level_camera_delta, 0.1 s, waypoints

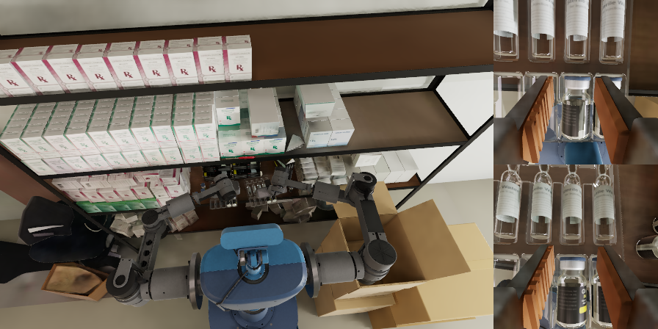R 92 1207 645, -7 89 45, 97 -3 22, 25. L -117 1205 624, 1 97 24, 99 -4 14, 23. Camera 1278, -1 83 56, 100 1 0

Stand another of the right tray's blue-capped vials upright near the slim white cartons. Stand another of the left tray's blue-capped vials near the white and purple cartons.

R500501500501500500498 L500501501499500500499
